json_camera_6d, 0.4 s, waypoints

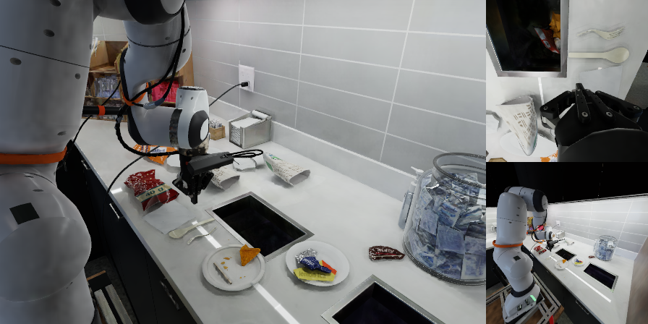R -149 114 966, -5 88 46, -79 25 -56, 4. Camera 574, 0 -90 -44
{"arm": {"position": [-0.149, 0.114, 0.966], "rotation": [0.605, 0.397, -0.690, -0.794, 0.247, -0.555], "gripper": 0.004}}

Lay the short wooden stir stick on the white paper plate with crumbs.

{"arm": {"position": [-0.112, 0.134, 0.893], "rotation": [0.595, 0.406, -0.694, -0.803, 0.262, -0.535], "gripper": 0.000}}
